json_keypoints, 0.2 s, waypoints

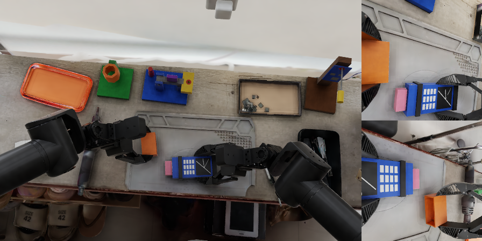R 323 4 20, -6 74 -67, 100 8 0, 58. L 380 149 34, 8 -57 -82, -99 -14 1, 64. Camera 155 48 1155, 26 1 -97, 4 -100 0
{"right": {"points": [330.3, -85.2, 100.0, 284.4, 0.6, 19.7, 362.2, 6.7, 19.6]}, "left": {"points": [371.1, 218.1, 132.0, 338.6, 143.6, 34.2, 421.8, 155.4, 33.7]}}

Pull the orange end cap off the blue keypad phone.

{"right": {"points": [330.1, -85.0, 99.9, 304.3, 2.5, 19.7, 341.9, 5.4, 19.6]}, "left": {"points": [379.5, 217.7, 131.1, 368.2, 146.0, 33.2, 410.9, 152.6, 32.9]}}
